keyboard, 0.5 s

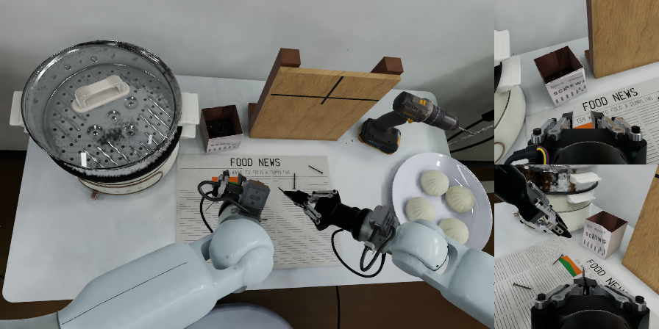R 235 745 207, -68 56 47, 54 -5 84, 5. L 107 744 247, 6 74 67, 98 10 -19, 29. Camera 864, 17 92 34, 98 -18 0

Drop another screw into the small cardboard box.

R> a37 r14 w33 i1 e3 j1 x5 L> d1 f17 s34 k1 e5 x1
